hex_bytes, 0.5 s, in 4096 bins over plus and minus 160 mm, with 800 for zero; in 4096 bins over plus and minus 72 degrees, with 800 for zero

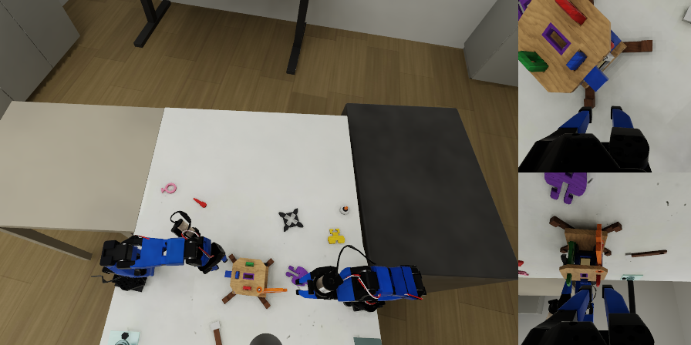R 115 679 56, -75 66 -2, 3 0 -100, 15. L -91 748 126, 30 95 2, -76 25 -60, 23. Camera 824, 2 88 47, 100 -2 0

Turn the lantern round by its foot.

800800800800800800DEB7746D69F967B6F57E3CAD
